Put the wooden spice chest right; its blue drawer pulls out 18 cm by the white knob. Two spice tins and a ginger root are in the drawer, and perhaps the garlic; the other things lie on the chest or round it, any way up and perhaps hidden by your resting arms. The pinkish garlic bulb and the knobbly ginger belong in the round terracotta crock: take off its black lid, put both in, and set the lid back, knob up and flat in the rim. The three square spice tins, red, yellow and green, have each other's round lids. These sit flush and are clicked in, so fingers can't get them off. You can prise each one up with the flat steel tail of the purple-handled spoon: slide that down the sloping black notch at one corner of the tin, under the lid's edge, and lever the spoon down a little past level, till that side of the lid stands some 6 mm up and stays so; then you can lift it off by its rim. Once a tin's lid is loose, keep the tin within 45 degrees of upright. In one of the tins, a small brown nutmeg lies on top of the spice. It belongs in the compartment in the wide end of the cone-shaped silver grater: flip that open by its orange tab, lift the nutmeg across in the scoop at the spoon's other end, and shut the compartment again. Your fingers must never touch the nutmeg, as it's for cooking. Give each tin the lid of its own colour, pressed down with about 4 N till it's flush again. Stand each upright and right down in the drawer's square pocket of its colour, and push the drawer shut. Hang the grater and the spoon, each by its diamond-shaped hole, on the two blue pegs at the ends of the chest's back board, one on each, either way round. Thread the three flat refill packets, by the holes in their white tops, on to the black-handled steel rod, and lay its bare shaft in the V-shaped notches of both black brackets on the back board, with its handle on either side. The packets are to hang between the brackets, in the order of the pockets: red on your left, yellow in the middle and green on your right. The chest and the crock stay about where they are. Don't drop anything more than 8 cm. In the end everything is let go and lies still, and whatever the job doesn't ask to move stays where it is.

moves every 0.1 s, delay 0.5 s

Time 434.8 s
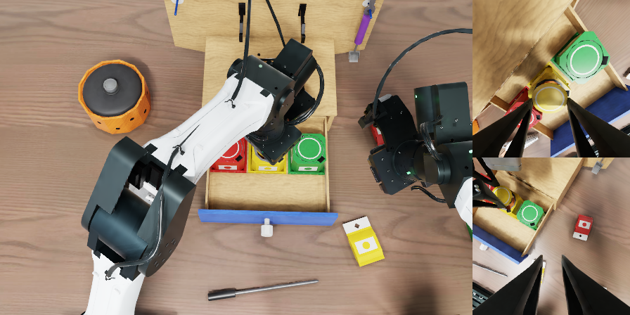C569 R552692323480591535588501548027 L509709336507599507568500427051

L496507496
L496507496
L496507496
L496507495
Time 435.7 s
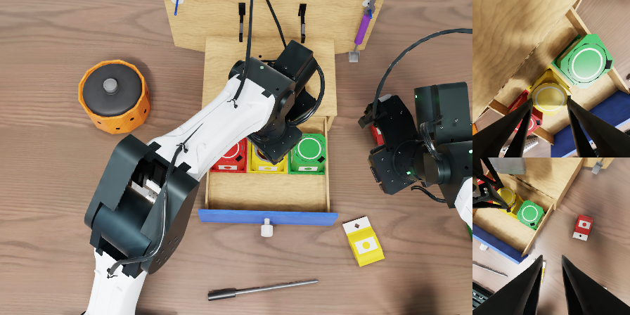C569 R552692323480591535588501548027 L509711337507599507568501427051

L496505496
L496505496
L496505496
L496505496
L496505496
L496505496499500501514
L496505496499500501513
L498502498499500501507
L501497502
L501497502
L501497502
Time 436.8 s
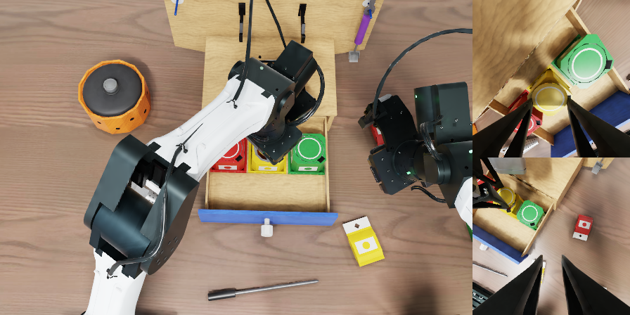C569 R552692323480591535588501548027 L509712336507600507568501427056

L501497502
L501497502
L501497502
L502497503
L502497503
L502497503
L502498503
L501499502
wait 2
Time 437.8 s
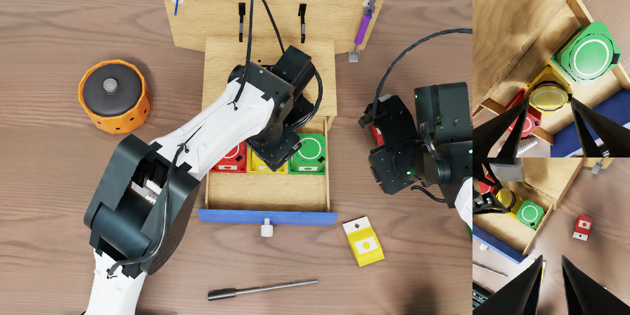C569 R552692323480591535588501548027 L508713335505600505568500427064

L501493503502500498500
L503487505504500497500
L504482505505500496500
L505477505506500496500
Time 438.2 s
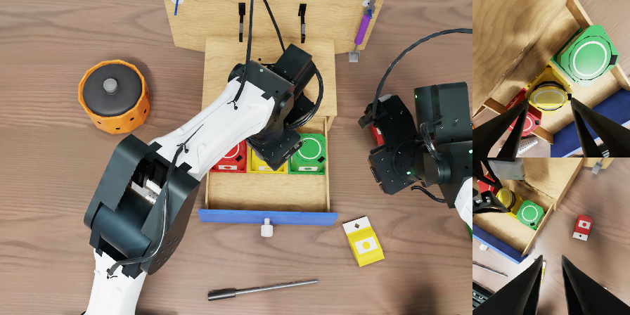C569 R552692323480591535588501548027 L508712336506600506568501427064

L505473506507500495500
L505470506508500494500
L504472506507500495495
L503476504506500496495
L502481503504500497492
L502483502504500497492
L502483502504500497492
L502483502504500497492
L502485501503500497492
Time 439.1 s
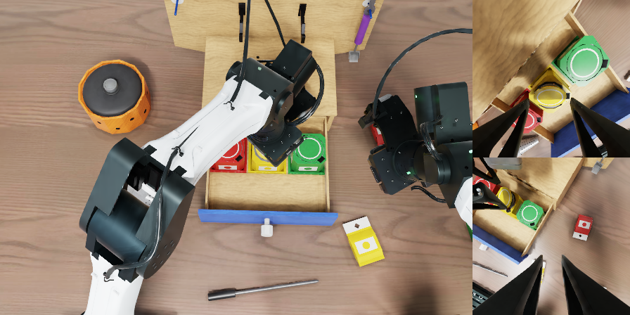C569 R552692323480591535588501548027 L509709337508599510568501427059

L501491501502500498492
L501497500501500499492
L500501500500500500492
L500501500500500500492
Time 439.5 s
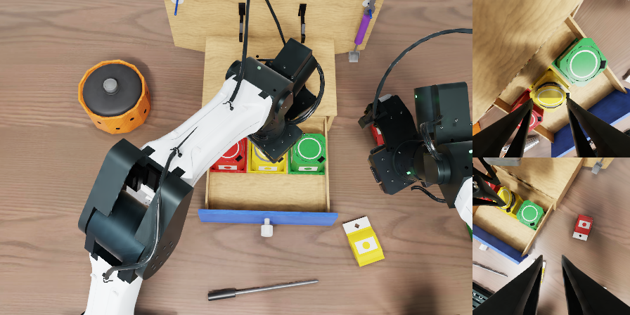C569 R552692323480591535588501548027 L509707337509599511569502427047

L500502499500500500492
L500502499500500500493
L499502499
L499502498
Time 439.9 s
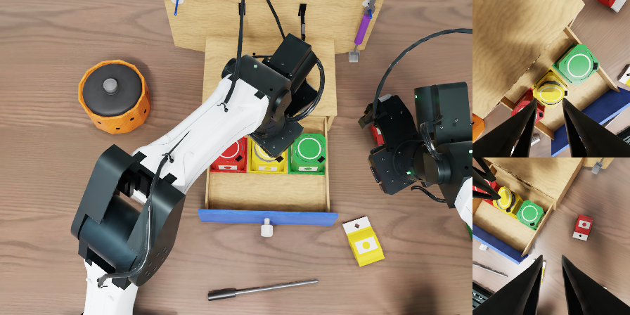C569 R552692323480591535588501548027 L510704338511599513569502427037

L499502498
L499502498
L499502498
L498510497497500502500
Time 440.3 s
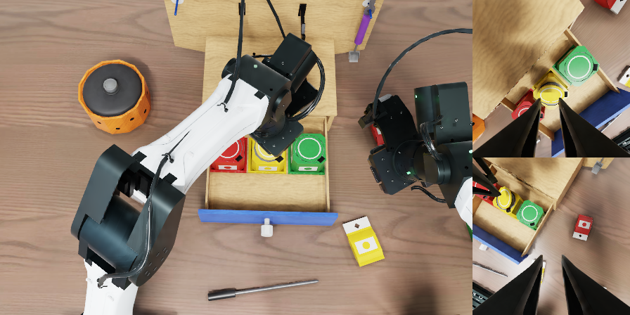C569 R552692323480591535588501548027 L510704338511598514569502427026

L498516496496500503500
L497520496495500504500
L497523496494500504500
L497526495494500504500
L497527495493500505500
L496526495494500505500
L497524495494500504500
L497522495495500504500
L497522495495500504500
L497525495494500504500
L497527495494500505500
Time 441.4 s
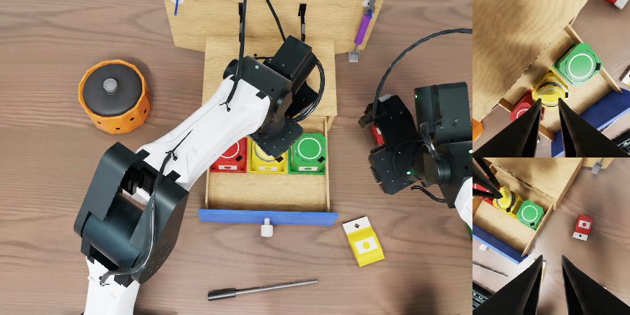C569 R552692323480591535588501548027 L509707338510599512569502427026

L497525495494500504500
L497522495495500504500
L497518496495500503500
L497518496496500503500
L498518496496500503500
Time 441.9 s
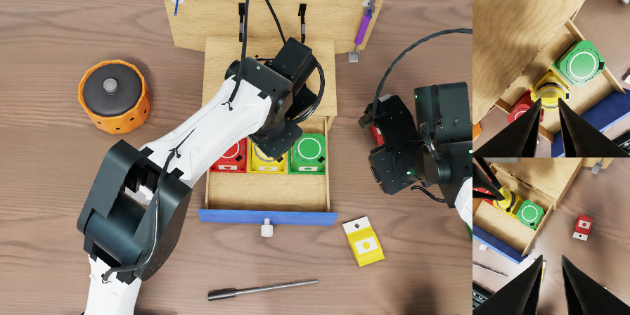C569 R552692323480591535588501548027 L509709337509599510568502427026

L497518496496500503500
L498516496496500503500
L498511497497500502500
L499507498
L499504499
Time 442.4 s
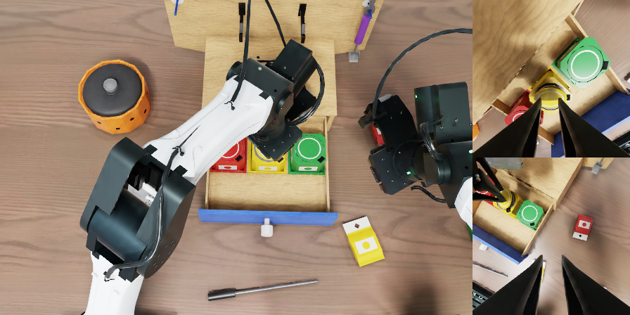C569 R552692323480591535588501548027 L509710337508599509568501427026

L499504499
L499504499
L499504499
L499504499
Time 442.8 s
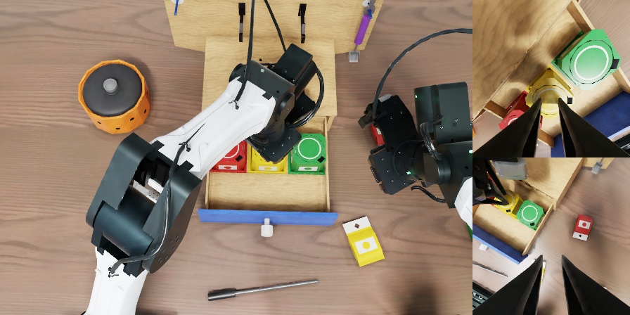C569 R552692323480591535588501548027 L509713337506600507568501427026

L499504499
L499503499
L499503499
L499503499
L499503499
L500499500500500500500
L500494500501500499500
L501485501503500498500
L502476502505500496500
L502469503506500495500
L503461504508500494500
L503456505509500493500
L504452506511500492500
L504457505510500493500
L503464504508500494500
L503470504507500495500
L503472503506500495500
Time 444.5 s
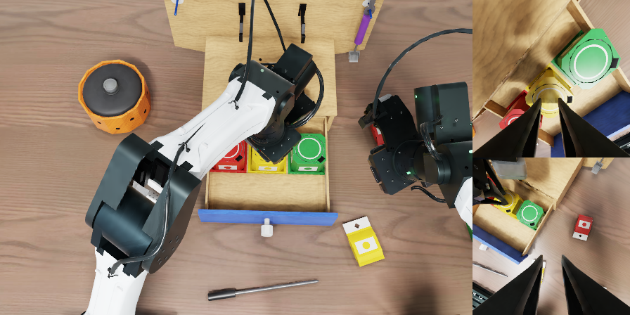C569 R552692323480591535588501548027 L509712337507599508568501427026

L502472503506500495500
L503472504506500495500
L502474503506500496500
L502480503505500497500
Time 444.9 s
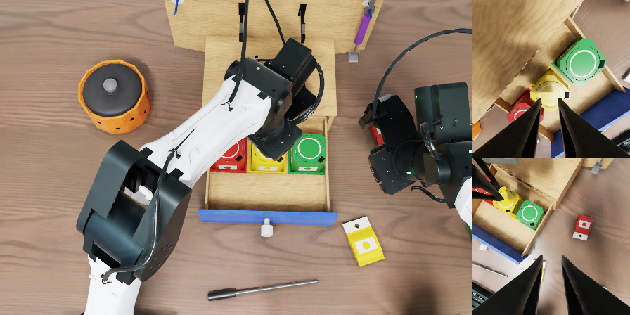C569 R552692323480591535588501548027 L509708337509599511569502427026

L501488502503500498500
L501496501
hold
L485506497496492501500
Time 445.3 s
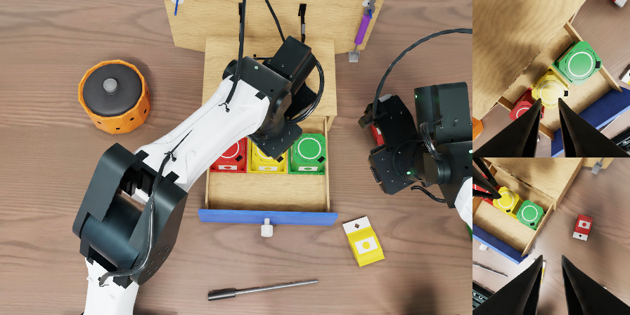C569 R552692323480591535588501548027 L509705337511599513569502427026

L469511493492484501500
L456512489489473500508
L447509491488465499508
L447506490487459497500
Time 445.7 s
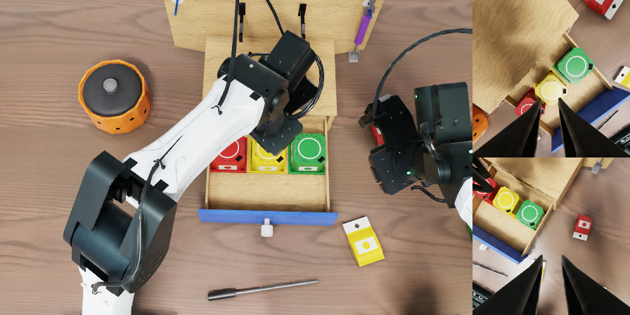C569 R552692323480591535588501548027 L510701338513598516569503427026

L449505488487457496500
L450506487487456496500
L451507486487456496500
L451507486486456496500
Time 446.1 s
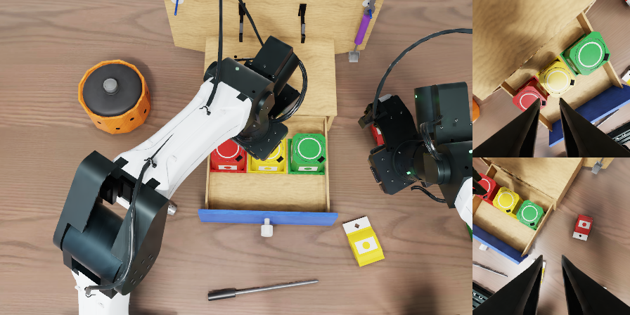C569 R552692323480591535588501548027 L500704335508599511579500439031

L451507486486455496500
L452511485485455496500
L452514484484456497500
L453513484484456497500
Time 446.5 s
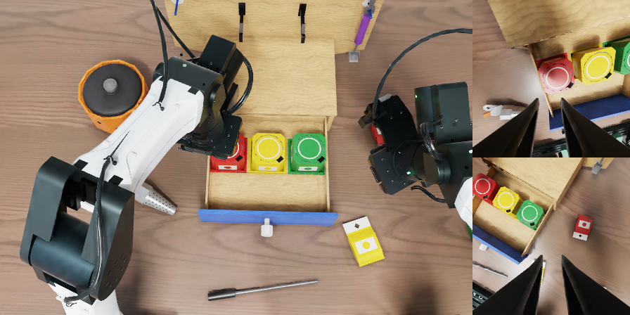C569 R552692323480591535588501548027 L480706332507600502599494485033

L453511486485456496500
L453508490487456496500
L453506494488457496500
L463510493489463496500
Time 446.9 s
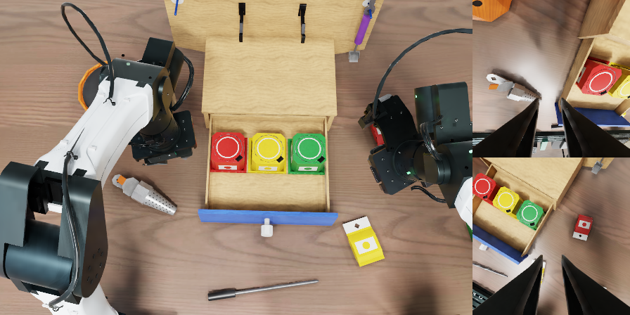C569 R552692323480591535588501548027 L463708328510599491595493532033

L472513494490469497500
L488518498494480497500
L499522501497489498500
L504519498497494497500
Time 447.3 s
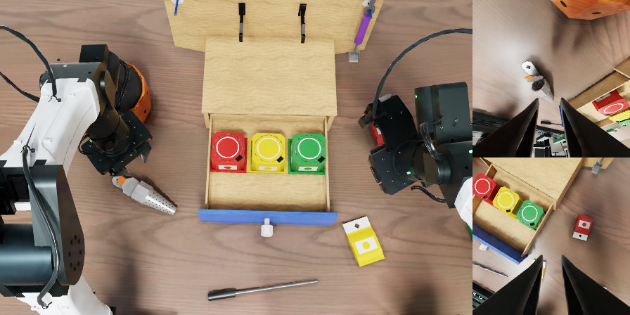C569 R552692323480591535588501548027 L446709325517598487570497571033

L504515494495497497500
L504512495495498497500
L503511496495498497500
L503511496495499497500
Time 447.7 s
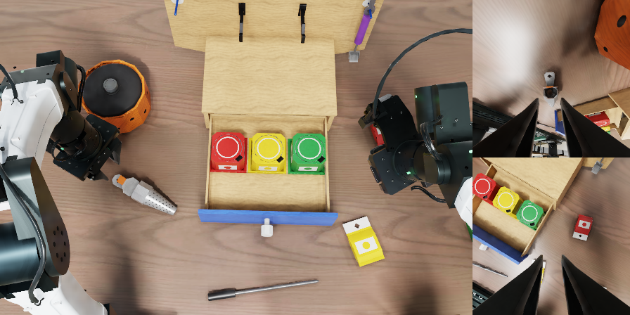C569 R552692323480591535588501548027 L439711325520597489551499586033

L503511496496499497500
L502508498497499498500
L501504498
L500502499
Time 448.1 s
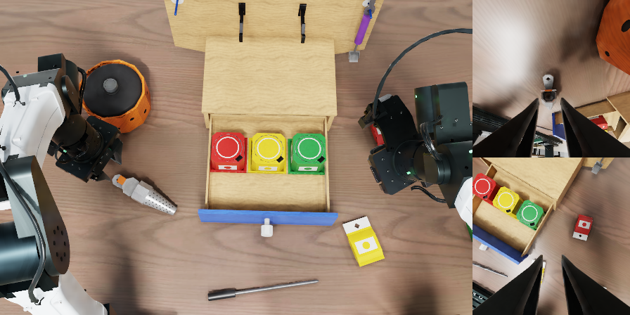C569 R552692323480591535588501548027 L439712325521597489549499587033

hold
hold
hold
L499505499
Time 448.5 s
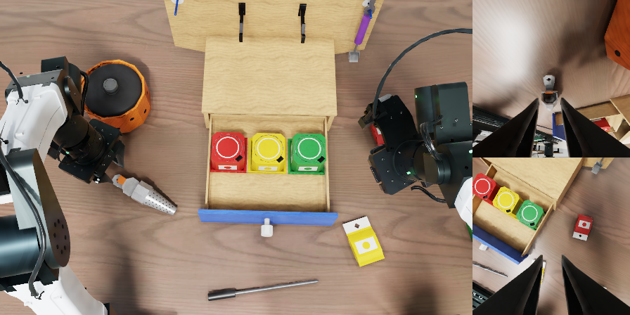C569 R552692323480591535588501548027 L440715324523596486548501587033

L499508499
L499510498
L499507498
L499507498
L500507498
L501509498
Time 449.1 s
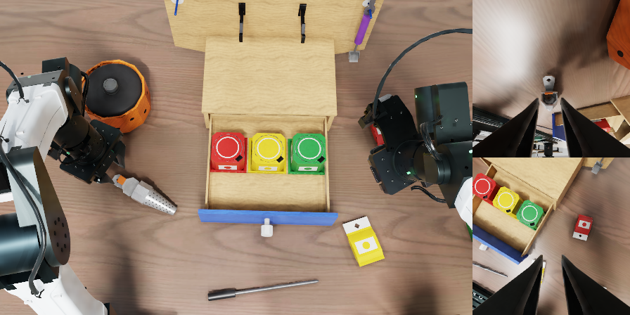C569 R552692323480591535588501548027 L440715324523596486548501588033

L501507498
L501504498
L501501498
hold
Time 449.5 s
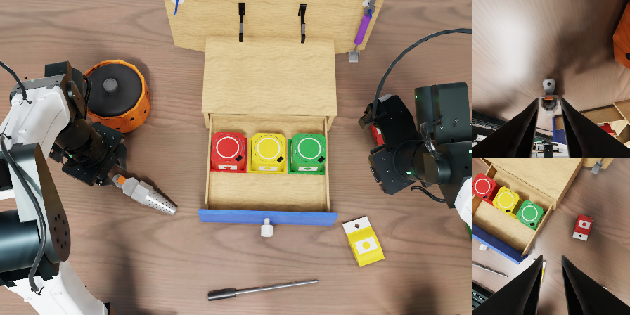C569 R552692323480591535588501548027 L440718324523596486548501588033

hold
L501500500501500500466
L501500500501500500466
L500499500501500500487
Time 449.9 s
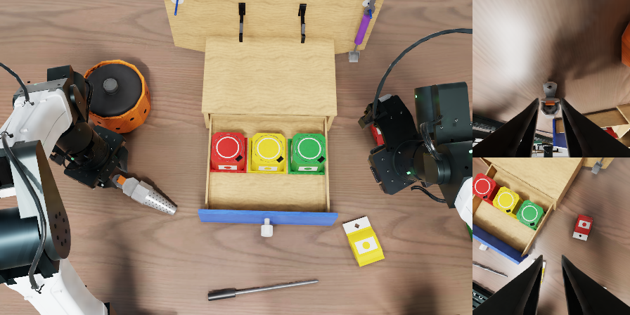C569 R552692323480591535588501548027 L440720323523596485548502588033

L500498500501500500487
L500498501501500500487
hold
L500498501
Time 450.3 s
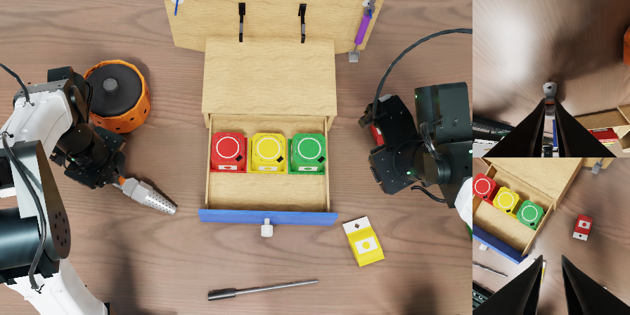C569 R552692323480591535588501548027 L440720323523596486548502588013

L500498501
L500498501
L500498501
L500498501
L500498501
L500498501
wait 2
L499496502501501501490
L499493503503501501490
L500492503506501507490
L501492501507500512490
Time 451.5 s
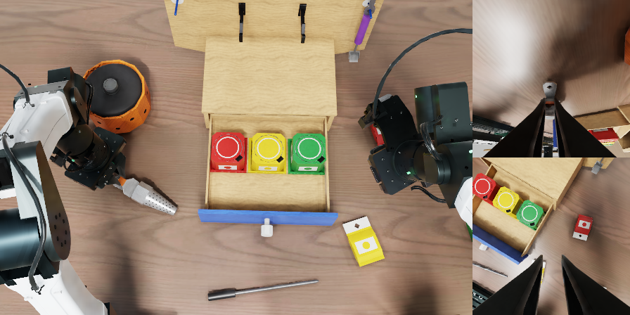C569 R552692323480591535588501548027 L440720323523596486548501588013

L502494497507499516490
L502496496507499519490
L500497495507498521490
L499498495507497523490
L497498495508496523490
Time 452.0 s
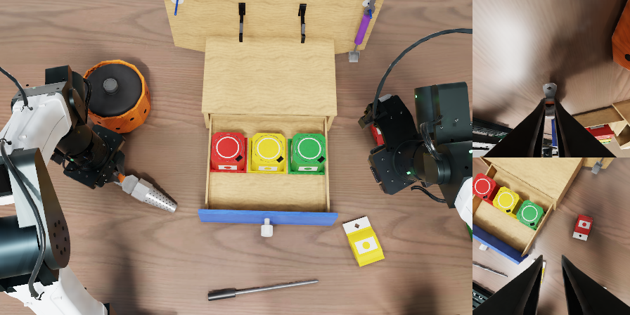C569 R552692323480591535588501548027 L441718324520598493548497588013

L496498495508496524490
L495498495508496524490
L495497496509495524490
L494500495508495525490
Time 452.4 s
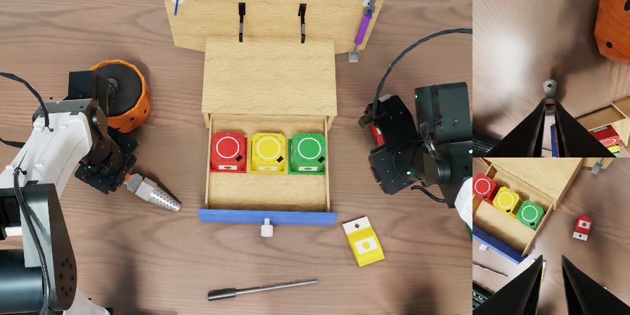C569 R552692323480591535588501548027 L444716323503600504549495587013

L493503494508495525490
L491502496505496520490
L491500497507496520490
L493499498508496522490
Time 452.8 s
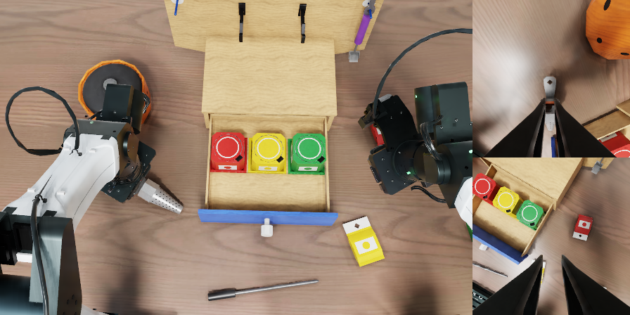C569 R552692323480591535588501548027 L446716322484598514550496587013

L496500496509497524490
L495500496509497524490
L492501497507497520490
L492501498508497519490
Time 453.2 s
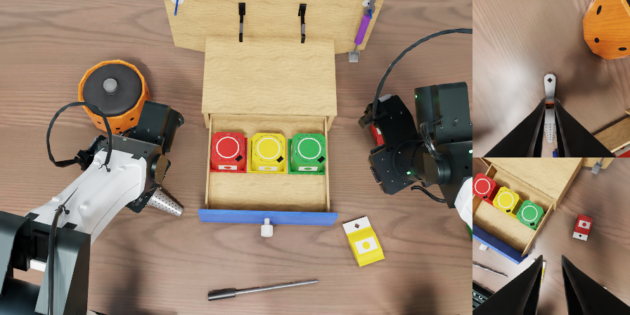C569 R552692323480591535588501548027 L447717320467592520549498587013

L494501498508497520490
L494501499506498517490
L493500499504498512490
L492501499502498509490
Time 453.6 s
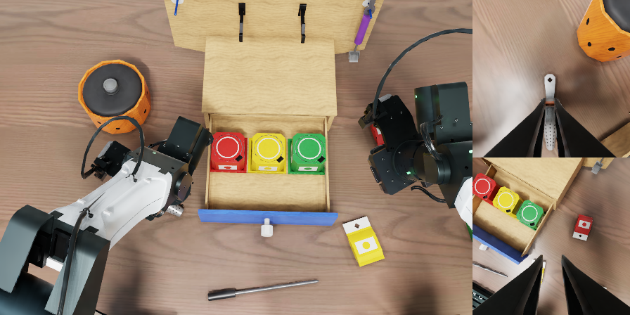C569 R552692323480591535588501548027 L449717319452583528549498587013

L493502499500499508490
L494502499500500507490
L494502499499500507490
L494502499499500506490
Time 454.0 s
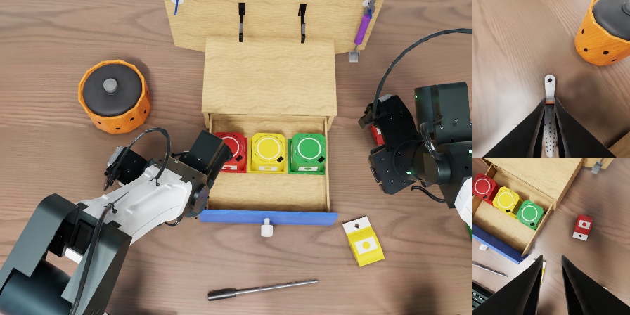C569 R552692323480591535588501548027 L449717319443576533548497588013

L495502500499500505490
L497502500
hold
hold
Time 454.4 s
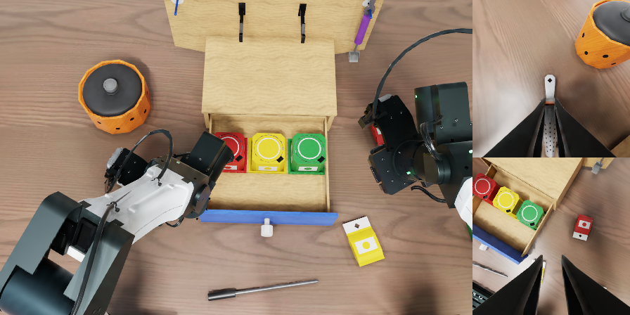C569 R552692323480591535588501548027 L449717319441574533547497588014

hold
hold
L501501499
L502501499
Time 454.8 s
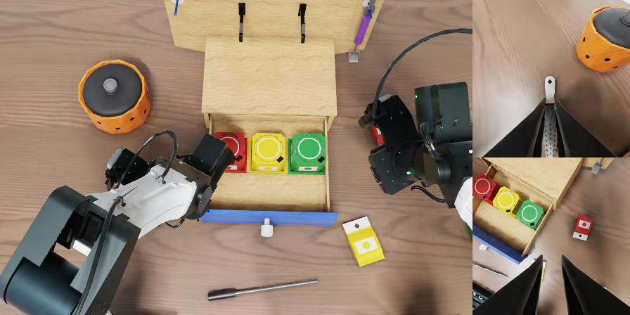C569 R552692323480591535588501548027 L447717319438571534546499589013

L502501500
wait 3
L501501500499500499521
L501501500499500499521
L502500500500500499516
L501496502
L500495503
L499495503
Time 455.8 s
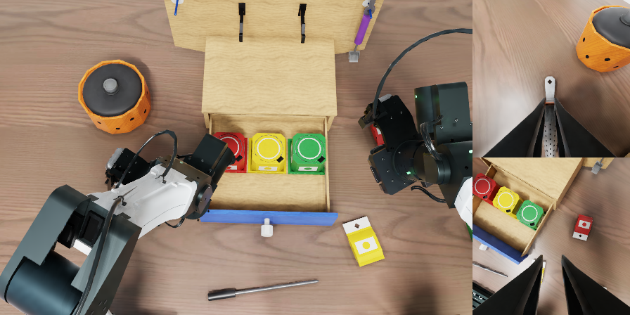C569 R552692323480591535588501548027 L447717319438571533547500588017

L499495503
L500495502
L500495502
L500495502
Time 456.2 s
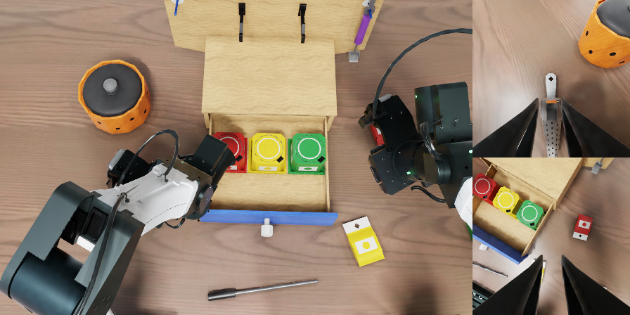C569 R552692323480591535588501548027 L448718319438572532547501588033

L499496502
L499498501
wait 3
L503494504502500498500
L506488509504500497500
